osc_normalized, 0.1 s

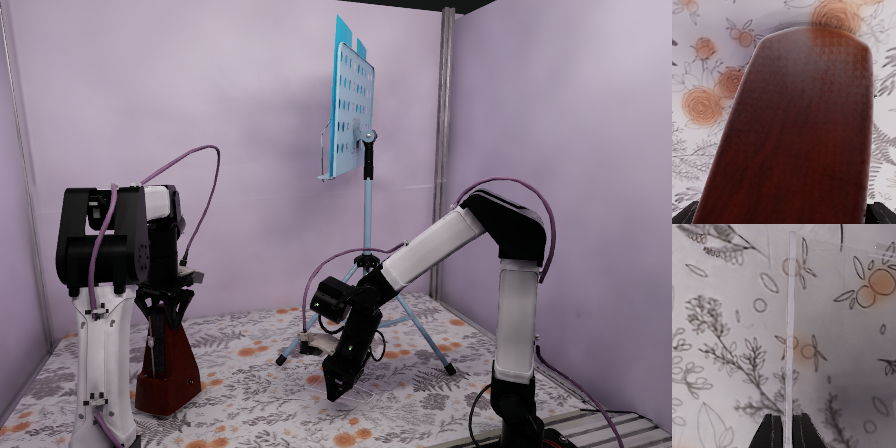R 216 -53 49, 20 27 -94, 76 -64 -2, 2. L 374 253 178, 11 5 -99, -60 -79 -11, 52. Camera -486 170 531, 93 -30 -20, -31 -95 0

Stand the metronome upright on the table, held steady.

[0.024, 0.156, 0.002, 0.003, -0.004, 0.009, 1.00, -0.012, 0.037, 0.002, 0.005, 0.000, 0.153, 0.11]
